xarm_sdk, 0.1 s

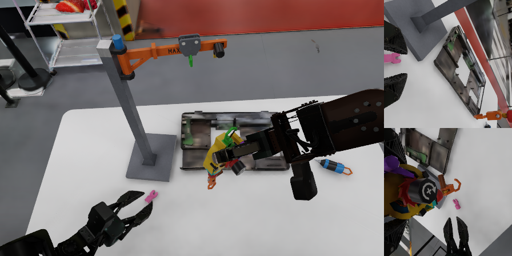R 471 -43 250, 20 66 -73, -54 69 48, 80. L 416 178 78, 69 -53 -49, -68 -71 -17, 32. Camera 144 -2 845, 56 5 -82, 1 -100 -5
right.set_servo_cartesian([470.6, -42.5, 250.4, 146.7, 29.7, -159.9])
right.set_gripper_position(716)
left.set_servo_cartesian([415.5, 177.6, 78.3, -161.0, -58.4, -59.9])
left.set_gripper_position(289)

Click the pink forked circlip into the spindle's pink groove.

right.set_servo_cartesian([470.1, -43.1, 251.9, 150.1, 29.1, -153.9])
right.set_gripper_position(344)
left.set_servo_cartesian([413.3, 190.4, 59.6, -169.4, -57.9, -49.8])
left.set_gripper_position(284)
